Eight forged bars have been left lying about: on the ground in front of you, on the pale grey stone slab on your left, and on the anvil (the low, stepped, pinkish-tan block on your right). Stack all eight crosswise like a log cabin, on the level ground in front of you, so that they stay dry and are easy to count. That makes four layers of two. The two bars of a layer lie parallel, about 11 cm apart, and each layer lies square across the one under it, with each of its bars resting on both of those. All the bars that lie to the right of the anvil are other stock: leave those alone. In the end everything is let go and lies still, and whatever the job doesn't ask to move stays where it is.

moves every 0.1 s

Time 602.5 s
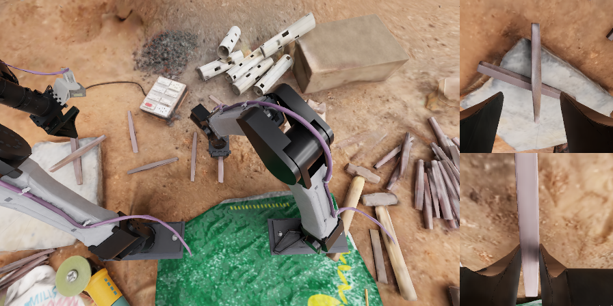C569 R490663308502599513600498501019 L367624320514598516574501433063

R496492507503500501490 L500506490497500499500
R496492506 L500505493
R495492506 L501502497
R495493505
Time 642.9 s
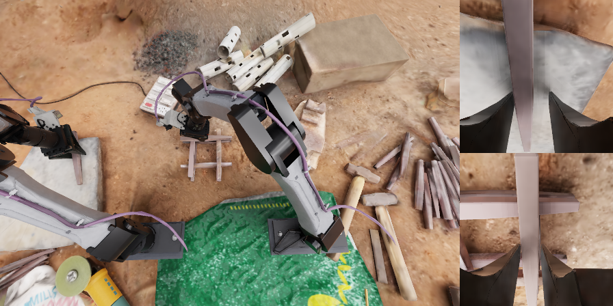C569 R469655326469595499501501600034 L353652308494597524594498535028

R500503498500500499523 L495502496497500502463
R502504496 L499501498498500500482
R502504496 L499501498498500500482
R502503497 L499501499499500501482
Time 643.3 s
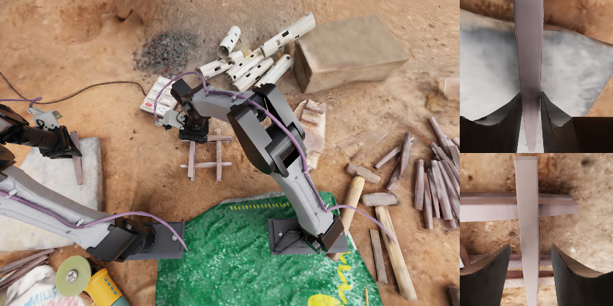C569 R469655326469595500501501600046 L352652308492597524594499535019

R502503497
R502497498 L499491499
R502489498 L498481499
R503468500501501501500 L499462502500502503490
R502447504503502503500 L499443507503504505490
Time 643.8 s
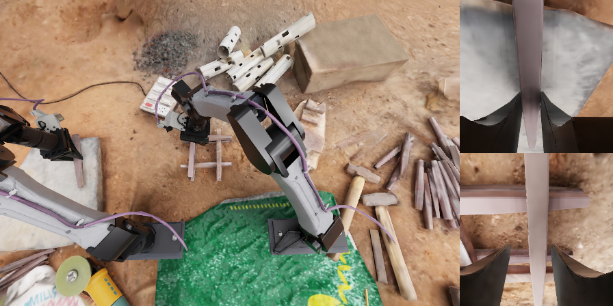C569 R471654323472596496502504600046 L355652304498599516594497535019

R521428502504508503500 L517439511506513506490
R538417501505514504500 L533437513508521508490
R560426495504521503500 L554443516510531509490
R579446494502526500500 L569458516510537507490
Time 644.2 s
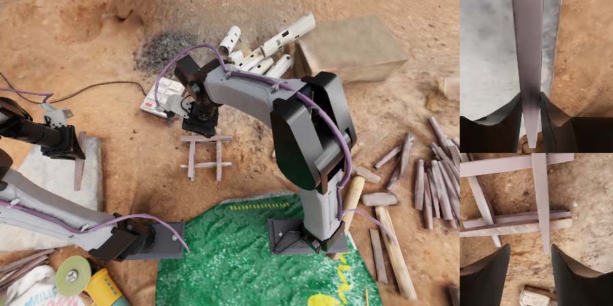C569 R482630321469595505514500599046 L368642302500599515599498515019

R589474492500529498500 L577471513508539504490
R588491490499529498500 L579477510508540503490
R587498487499529498500 L579477510509540503490
R586499486499529498500 L579477511510539502490
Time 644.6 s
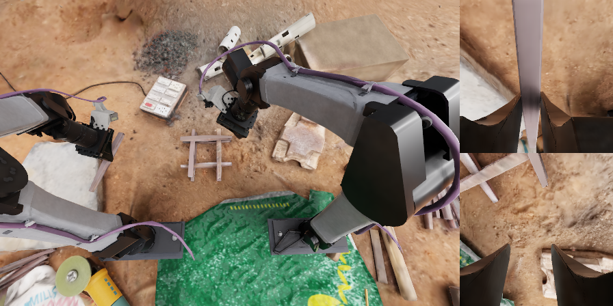C569 R510626317474596513544500590046 L395641300506599511596497472019

R586498485499529498500 L580478511509539501490
R585498486499528498500 L582481510509538500490
R584500484499527498500 L583483508508538500490
R584501482498526498500 L584484505507537499490
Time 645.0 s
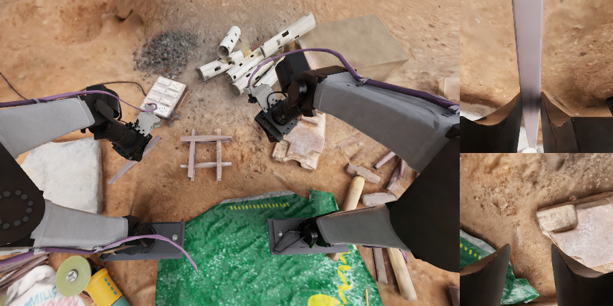C569 R538625313481596519570500571046 L422639300510599507574497433019

R577503481498524498500 L584485503507536498490
R569505481497521498500 L584486501506535498490
R547506484497512499500 L585485502506534498490
R530506488497506499500 L586485505506534498490
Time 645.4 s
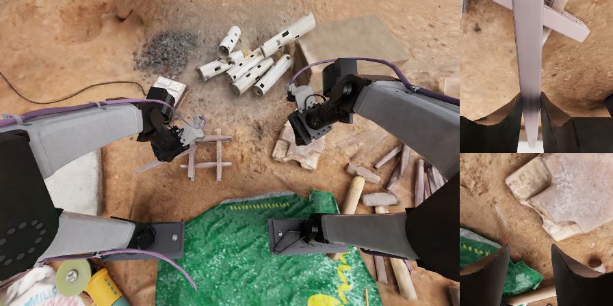C569 R559626310487597522586500551046 L450639298511599501539497408019

R514505491 L583486507506532498490
R507504491 L580488510506530497490
R505504491 L561503508506522497490
R504504491 L543518506505516497490
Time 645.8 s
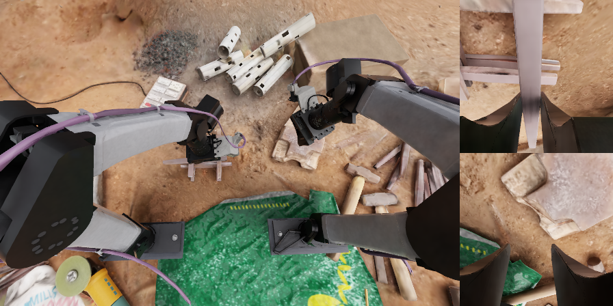C569 R560626310487597522586500551046 L473642297511599497507497400019

R504504491 L523520504504508497490
R504504491 L510516501503503498490
R504503492 L505504498502502497490
R502501496 L505498498502501497490
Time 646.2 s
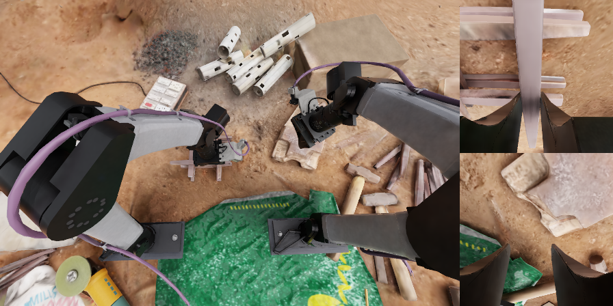C569 R561627308487597519586501551046 L474650298510600497503497400019

L507493500503501497490
L508492501503501496490
L508492501503501496490
L508492501503501496490
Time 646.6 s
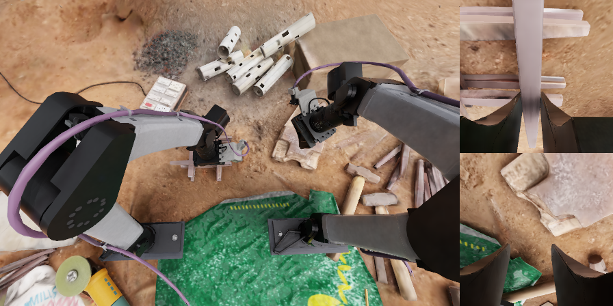C569 R561627308487597520586501552046 L474650297510600498503497400019

L507492501503501497490
L506492501502500497490
L506492503502500497490
L504493503502500497490
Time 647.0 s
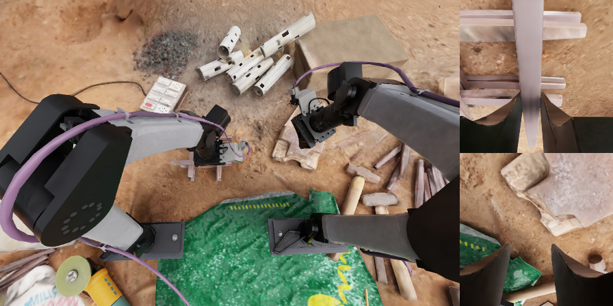C569 R561627308487597520586501552046 L475649297511599499502499400019

L504496501
L503498500
hold
hold
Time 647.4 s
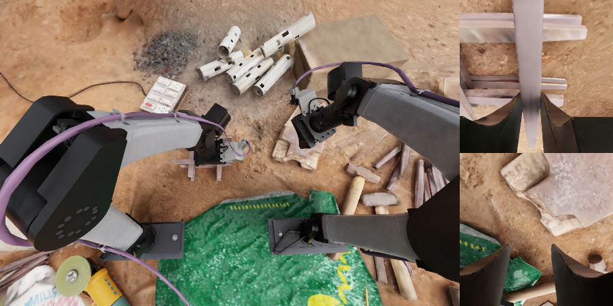C569 R561627308487597520586501552046 L476648298512599500501500400019

hold
hold
L501506499
L502511499499499501490
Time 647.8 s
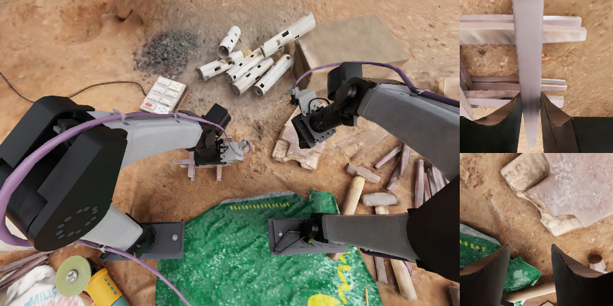C569 R561627308487597520586501552046 L477648298513599501501501400019

L503516499
L501522497497499502490
L498521495496499503490
L496516493496499504490
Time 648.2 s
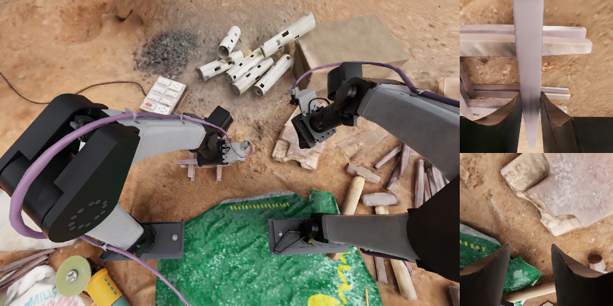C569 R561627308487597520586501552046 L478651299514599501501501400019

L496511495497499503490
L497510496497499503490
L496510497497499503490
L496510497497499503490
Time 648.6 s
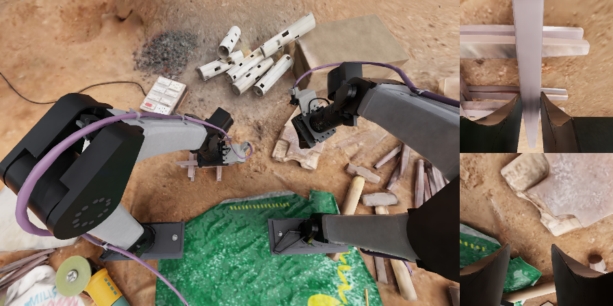C569 R561627308487597520586501552046 L478653298513599500501499400019

L497510498
L498510500
L499507502
L498504500
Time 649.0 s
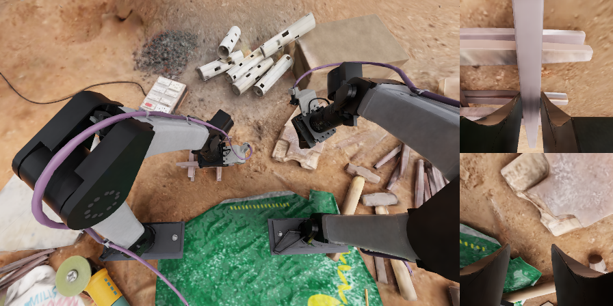C569 R561627308487597520586501552046 L478655298512599499502499400019

L497502499500499501529
L497502499500499501529
L497502499500499501523
L497502498
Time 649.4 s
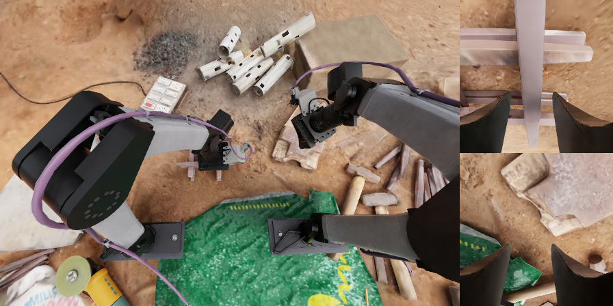C569 R561627308487597520586501552046 L478655298513599499502499400046

L497502498
L496502498
L497502498
L498496500
L500489501
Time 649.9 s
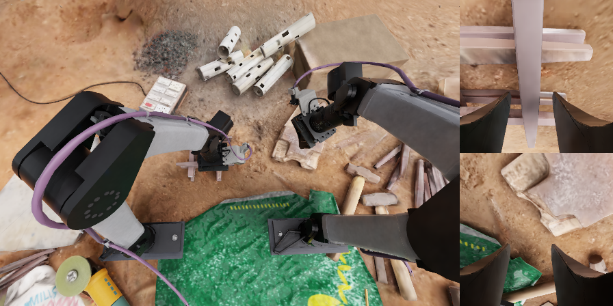C569 R561627308487597520586501552046 L477655297511599499503498400046

L500471506502500498500
L503453513505499496500
L490436519508494491500
L475428522508490488500
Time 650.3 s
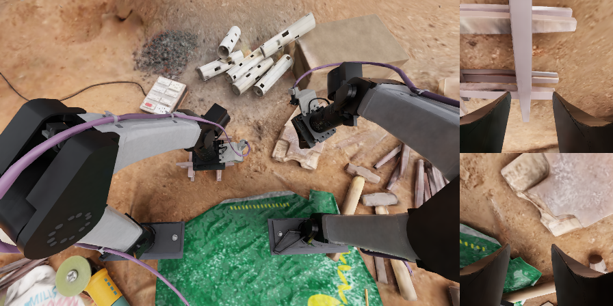C569 R561627308487597520586501552046 L473643296511599498507498400046

L451439516506484486500
L441452512505482484500
L443472508505484484500
L449489502503487485500
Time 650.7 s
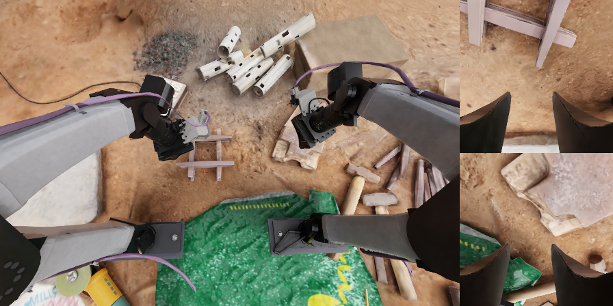C569 R561627308487597520586501552046 L451629301522597509532502405046

L470499500501494488500
L485500500501499490500
L499498500501503492500
L503498498501503494500
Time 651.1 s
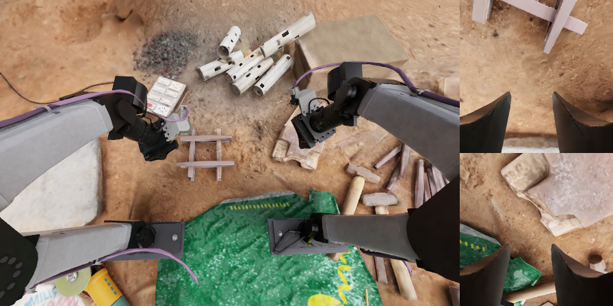C569 R561627308487597520586501552046 L444629301528595511537500407046

L504498498501502495500
L503498498500502496500
L503497499501501496500
L502497500501501497500
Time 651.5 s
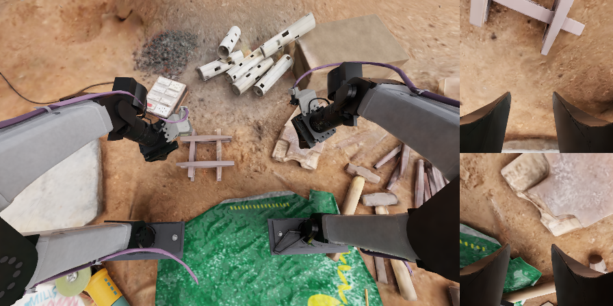C569 R561627308487597520586501552046 L445630301530595510536499407046

L502497500
L501497500
L501498500
hold
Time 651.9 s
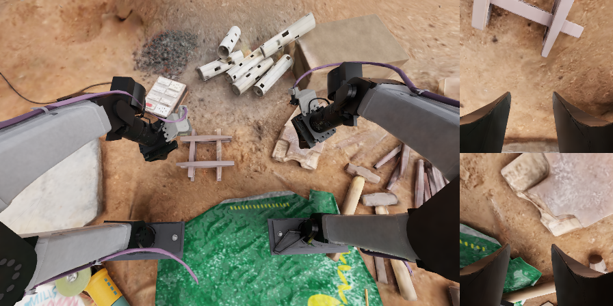C569 R561627308487597520586501552046 L445629301531594511535499406046

hold
hold
hold
hold
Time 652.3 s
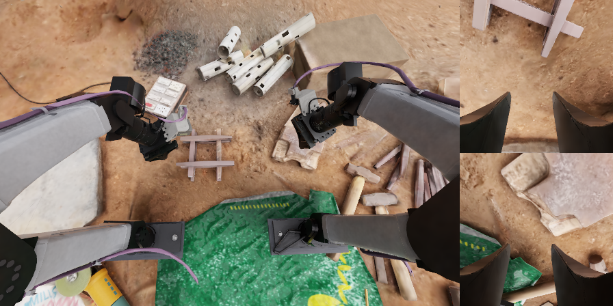C569 R561627308487597520586501552046 L445629301531594511535499406046

hold
hold
hold
hold
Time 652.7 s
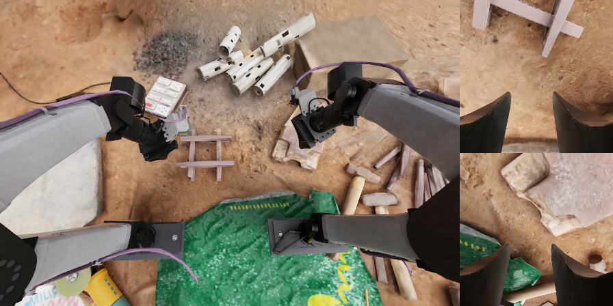C569 R561627308487597520586501552046 L445629301531594511535499406046

hold
hold
hold
hold
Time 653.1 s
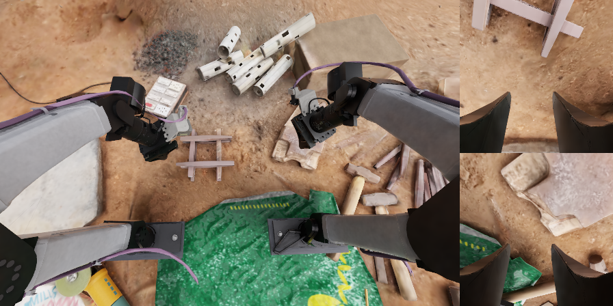C569 R561627308487597520586501552046 L445629301531594511535499406046

done
